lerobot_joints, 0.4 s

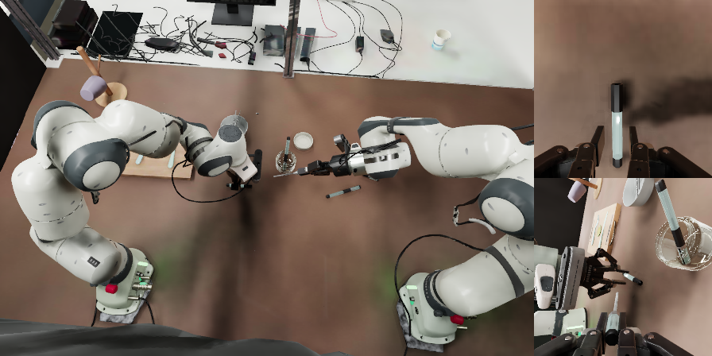R joints 26 11 11 -139 106 132 -72, 362 -70 166, -2 89 -45, 23 -43 -87, 14. L joints -28 19 -17 -135 13 153 35, 357 171 36, -1 -1 -100, -100 -2 1, 29. Camera -146 23 1168, 43 3 -90, 8 -100 1
{"right_j1.pos": 26.1, "right_j2.pos": 11.0, "right_j3.pos": 11.0, "right_j4.pos": -139.0, "right_j5.pos": 106.5, "right_j6.pos": 132.4, "right_j7.pos": -72.1, "right_grip.pos": 16, "left_j1.pos": -27.7, "left_j2.pos": 19.4, "left_j3.pos": -16.9, "left_j4.pos": -135.4, "left_j5.pos": 12.5, "left_j6.pos": 153.5, "left_j7.pos": 34.6, "left_grip.pos": 33}

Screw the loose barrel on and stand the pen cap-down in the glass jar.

{"right_j1.pos": 26.1, "right_j2.pos": 11.0, "right_j3.pos": 11.0, "right_j4.pos": -139.0, "right_j5.pos": 106.5, "right_j6.pos": 132.4, "right_j7.pos": -72.1, "right_grip.pos": 0, "left_j1.pos": -28.0, "left_j2.pos": 20.9, "left_j3.pos": -16.1, "left_j4.pos": -135.6, "left_j5.pos": 13.8, "left_j6.pos": 155.0, "left_j7.pos": 33.8, "left_grip.pos": 32}
